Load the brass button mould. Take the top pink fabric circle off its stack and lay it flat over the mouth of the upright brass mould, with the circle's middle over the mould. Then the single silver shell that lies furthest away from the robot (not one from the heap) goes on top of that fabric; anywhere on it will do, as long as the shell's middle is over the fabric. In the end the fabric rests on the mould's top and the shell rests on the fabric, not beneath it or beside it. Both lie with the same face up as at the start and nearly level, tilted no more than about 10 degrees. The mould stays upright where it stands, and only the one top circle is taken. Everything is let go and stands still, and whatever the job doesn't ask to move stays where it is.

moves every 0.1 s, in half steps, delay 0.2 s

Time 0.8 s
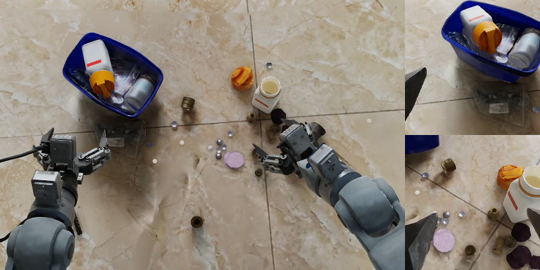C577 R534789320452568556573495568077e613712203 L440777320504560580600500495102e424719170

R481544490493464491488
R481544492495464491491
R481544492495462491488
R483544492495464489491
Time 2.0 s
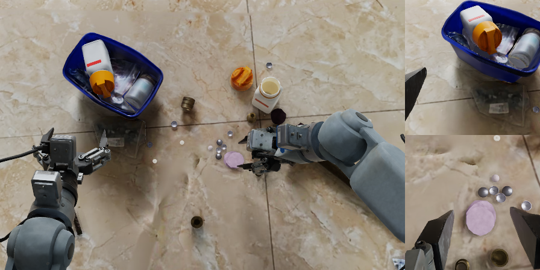C577 R521814313441581504505499600051e610715240 L440777320504560580600500495102e424719170

R500520500498494498500
R498516500
R498516500498496498500
R498516500498494498500
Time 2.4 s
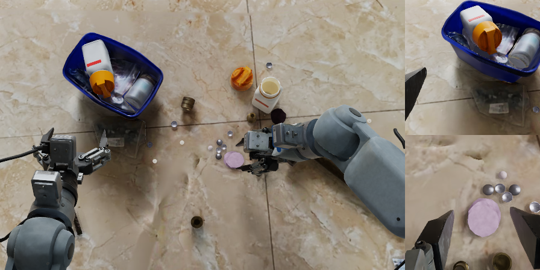C577 R520818312442581500500500600051e607716243 L440777320504560580600500495102e424719170

R496514502500494500500
R500510502
R500506500
hold
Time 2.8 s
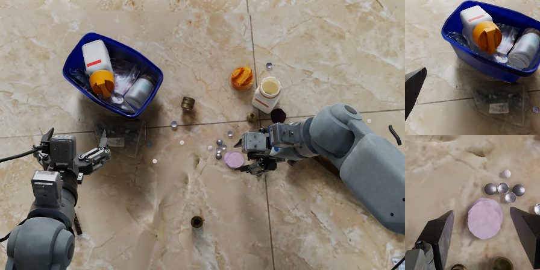C577 R520820312442582498497500600051e605717245 L440777320504560580600500495102e424719170

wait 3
R502506502500502500500
R504510502500504500500
R504510502
R502510502500504500500
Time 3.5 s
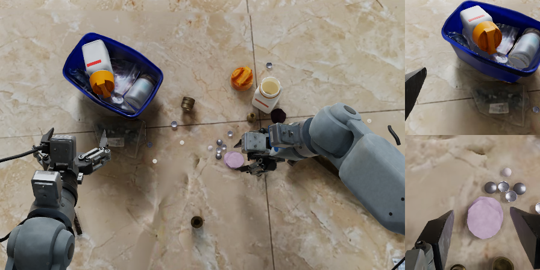C577 R520821313443582498497500600051e605717246 L440777320504560580600500495102e424719170

R502512504500506500500
R502510502
R502512502498506500500
R502512504500508500500
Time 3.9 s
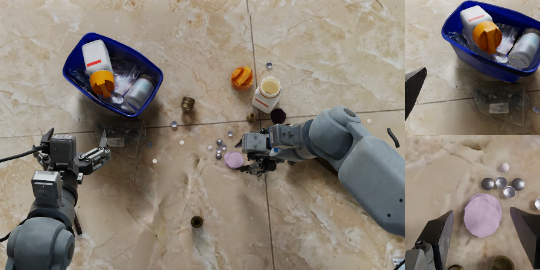C577 R520824313443582500499500600051e604718245 L440777320504560580600500495102e424719170

R502510500
R502512498
R502514502
R502510502
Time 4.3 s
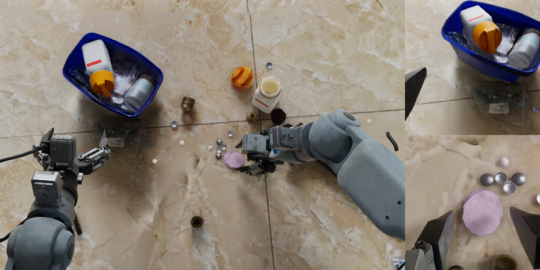C577 R520826313443582501503500600051e603718244 L440777320504560580600500495102e424719170

R502510502
R500512502
R500510500
R502508500
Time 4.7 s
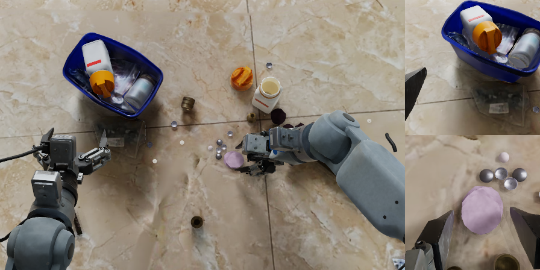C577 R521828313443582501503500600051e602719245 L440777320504560580600500495102e424719170

R500506502
R500508502
R500506502
R502506502
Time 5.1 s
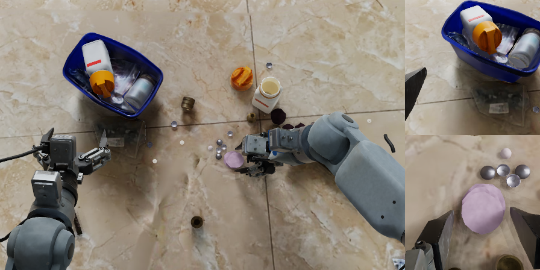C577 R521829313443582501503501600051e601720245 L440777320504560580600500495102e424719170

R500506502
R500508502
R500508500
R502508500
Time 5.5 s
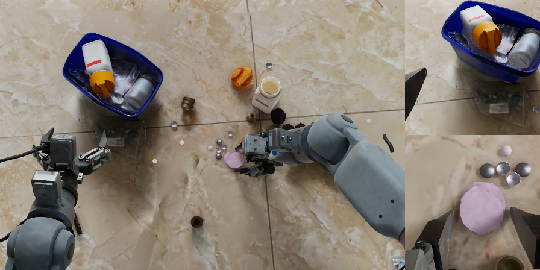C577 R521831313442582501503500600051e601720245 L440777320504560580600500495102e424719170

R500500500
hold
hold
hold
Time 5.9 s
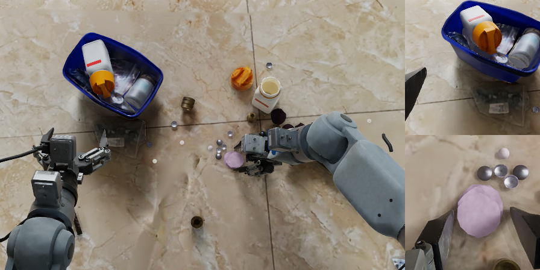C577 R520831314442582502503500600051e600720245 L440777320504560580600500495102e424719170

hold
R502498496
R505494494
R504494496500500500495
R502496500500500500495
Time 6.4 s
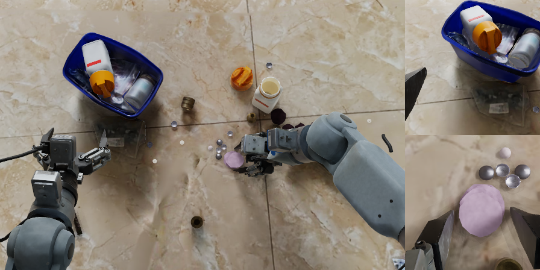C577 R520830313443582501503500600051e601720245 L440777320504560580600500495102e424719170

R500498502500502502495
R500498502500502502495
R502500502500500500495
R502500502500500500495
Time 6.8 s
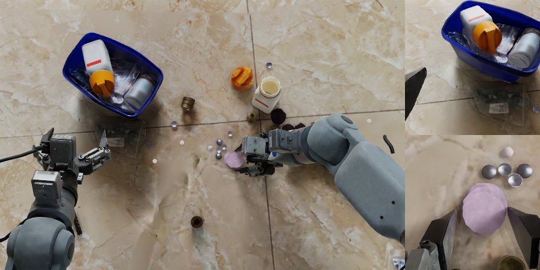C577 R521830313442582501503501600046e601720245 L440777320504560580600500495102e424719170

R502500502500500500495
R500500502500500500495
R500498502500500500495
R500498500500500500495
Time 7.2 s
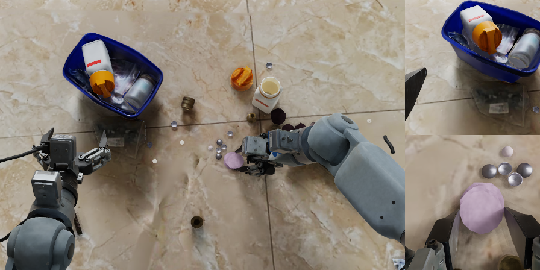C577 R521830313442582501503501600040e601720245 L440777320504560580600500495102e424719170

R500500500500500500495
R500500500500500500495
R500500500500500500495
R500500500500500500508
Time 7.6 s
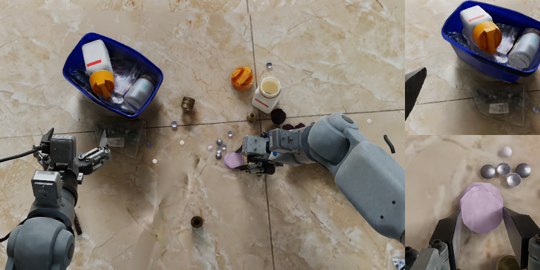C577 R521830313442582502503501600037e601720245 L440777320504560580600500495102e424719170

hold
hold
hold
hold
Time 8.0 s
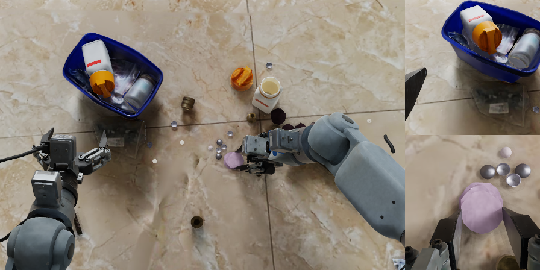C577 R521830313442582502503500600036e601720245 L440777320504560580600500495102e424719170

R500496500
R500492500
R500486500
R498482500
R498486500
R498494500
hold
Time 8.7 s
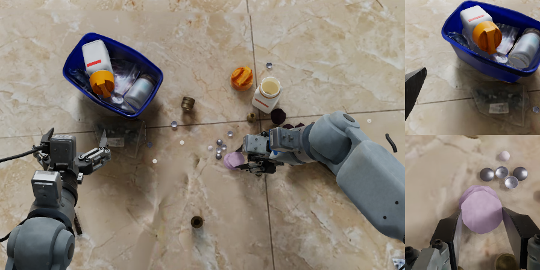C577 R521827313443582502503500600036e603719244 L440777320504560580600500495102e424719170

hold
R498486496
R499474494
R492464483500504500500
R485462472500508500500
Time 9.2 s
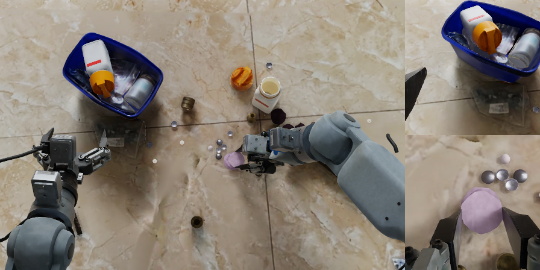C577 R521826313443582501503501600036e604718243 L440777320504560580600500495102e424719170

R478468458502508502500
R477476451502510502500
R474484439500512502500
R469488431500514502500
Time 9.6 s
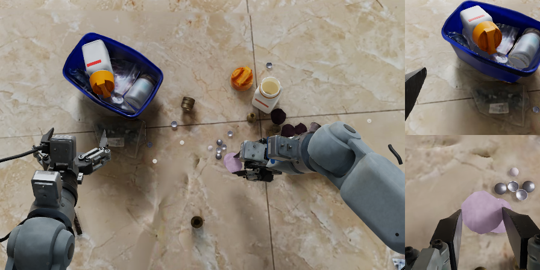C577 R519820307443582505510500600036e608717237 L440777320504560580600500495102e424719170

R470490435500514502500
R470494433500514502500
R472496433500514500500
R471498431498514502500
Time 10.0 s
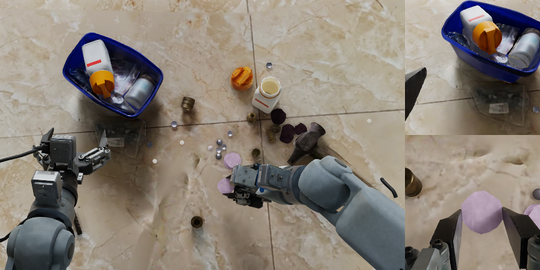C577 R514818295444582512520500598036e611717225 L440777320504560580600500495102e424719170

R476496455498508502500
R481498464500506502500
R485498470502506500500
R484502462498506500500
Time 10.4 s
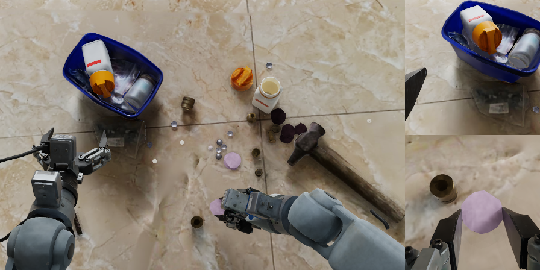C577 R510818284445582516528501596036e611717216 L440777320504560580600500495102e424719170

R485500472
R486500477500504502500
R490500481
R492500483
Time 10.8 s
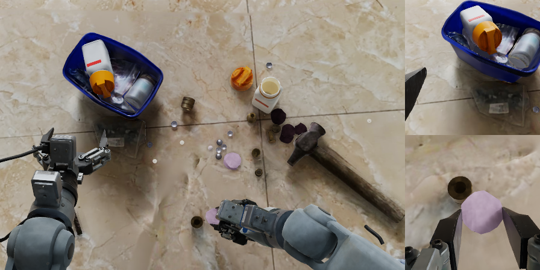C577 R508818278446582518532501595036e610717211 L440777320504560580600500495102e424719170

R491498487502502500500
R489498487502504500500
R490500483
R493500489
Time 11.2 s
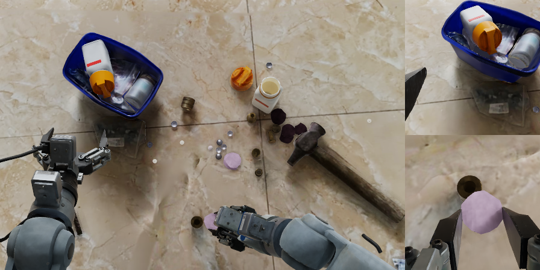C577 R507818276446582519533500594036e610716209 L440777320504560580600500495102e424719170

R496500496
R496498500
R496498500
R496498500
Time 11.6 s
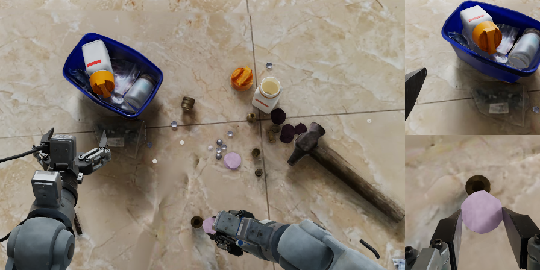C577 R506818274446582520534500594036e609717207 L440777320504560580600500495102e424719170

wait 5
R487504505
R475508508
R473512509
R479514510
R485512509
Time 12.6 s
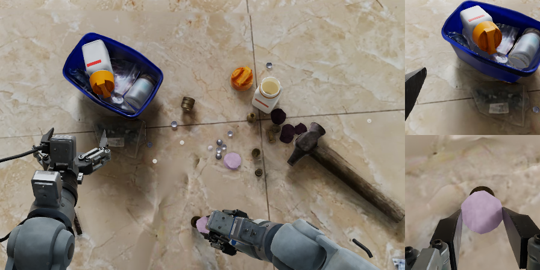C577 R502819274445581520534500594036e607718208 L440777320504560580600500495102e424719170

R491512507
R495514506
R495514506
R493514505
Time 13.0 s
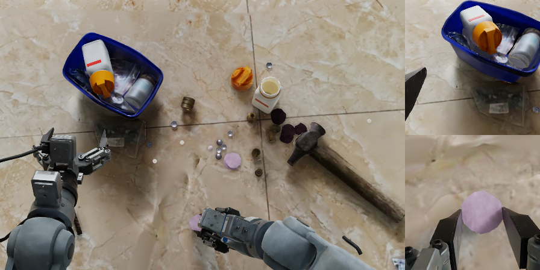C577 R499821276446582519534500594036e604721209 L440777320504560580600500495102e424719170

R496510504
R500508502
R500506502
R502504504500500500514
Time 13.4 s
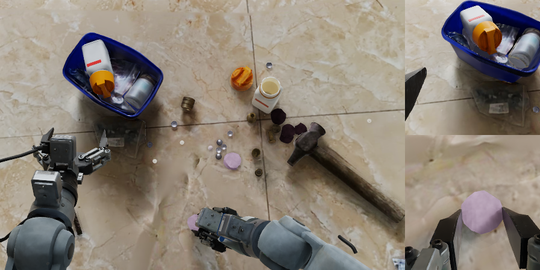C577 R497823276446582519534500594036e602722210 L440777320504560580600500495102e424719170

R502502504500500500511
R502502502500500500507
hold
hold
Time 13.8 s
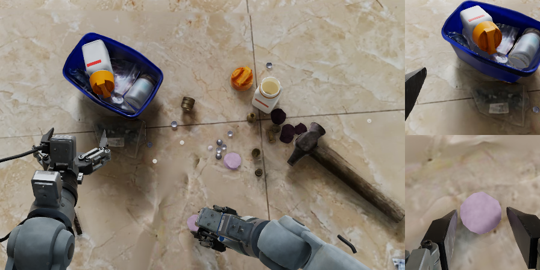C577 R497824276446582520534500594046e602722210 L440777320504560580600500495102e424719170

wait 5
R500490500
R502480500
R507466507
R513458513
R525464529
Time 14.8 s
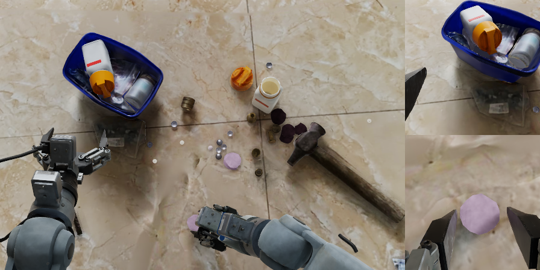C577 R498821276446582519534500594046e603721210 L440777320504560580600500495102e424719170

R536474538
R549486551500504498500
R551490557
R552494559500504498500
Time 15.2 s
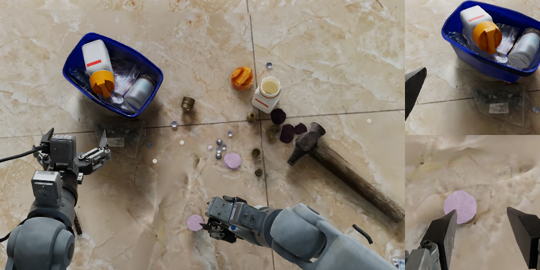C577 R503816281446582519534501594046e607719212 L440777320504560580600500495102e424719170

R538500540
R536500538502504498495
R542500542500504500495
R557500558500506498500
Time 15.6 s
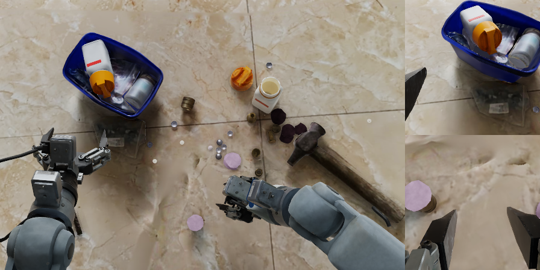C577 R512815291447582520537501593046e610717216 L440777320504560580600500495102e424719170

R540500542
R538500540500504498495
R544500544500504500495
R558500560502504498500
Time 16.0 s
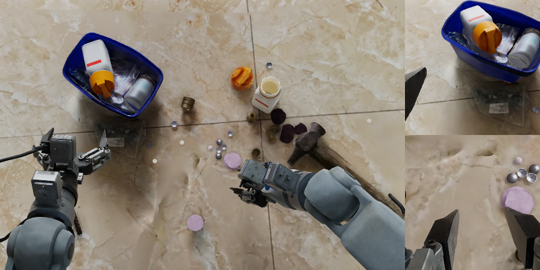C577 R520814299448582521539501592041e612716219 L440777320504560580600500495102e424719170

R542502540
R538502540500504498500
R544500546498504498500
R556500560500506496500
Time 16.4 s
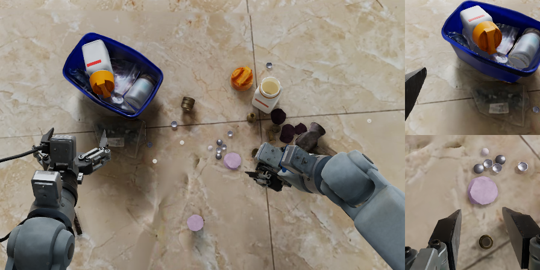C577 R528815308448583522541501591038e613714223 L440777320504560580600500495102e424719170

R540500544
R536502538500504498495
R544502546498504500495
R554500562500506498495
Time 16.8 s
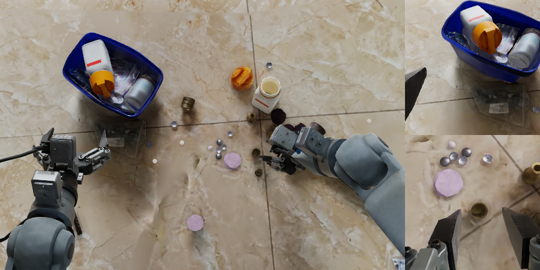C577 R536815317450583524544501590037e614714227 L440777320504560580600500495102e424719170

R540500544
R534500542500504498495
R539502550
R546500563500504498500
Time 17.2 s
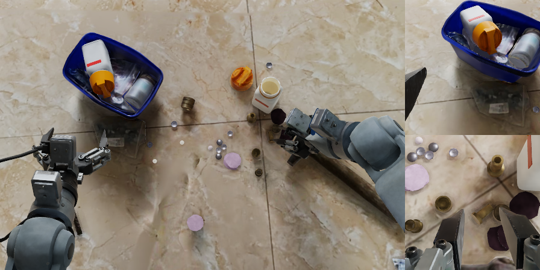C577 R544815326451584525546501589032e614713232 L440777320504560580600500495102e424719170

R532502543
R526502543500504500500
R529504553498504500500
R538504568500506498500
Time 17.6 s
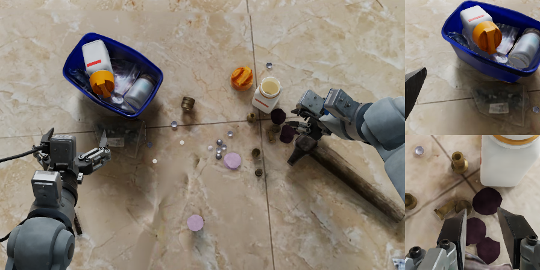C577 R551815336452584525548501588029e612713238 L440777320504560580600500495102e424719170

R528502547
R518504544
R514508558498502498500
R517504576
